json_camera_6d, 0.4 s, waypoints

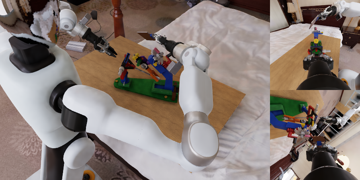R 94 -252 1047, -46 -49 74, -68 -35 -65, 26. L -107 -188 1186, 78 55 31, -21 68 -70, 22. Camera 1003, 0 -72 -70
{"right": {"position": [0.094, -0.252, 1.047], "rotation": [-0.577, 0.799, 0.168, -0.676, -0.353, -0.646], "gripper": 0.026}, "left": {"position": [-0.107, -0.188, 1.186], "rotation": [0.597, -0.479, -0.644, -0.206, 0.685, -0.699], "gripper": 0.022}}

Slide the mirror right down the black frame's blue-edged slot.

{"right": {"position": [0.066, -0.271, 1.052], "rotation": [-0.169, 0.955, 0.242, -0.783, 0.019, -0.622], "gripper": 0.000}, "left": {"position": [-0.107, -0.188, 1.186], "rotation": [0.597, -0.478, -0.644, -0.206, 0.684, -0.699], "gripper": 0.022}}
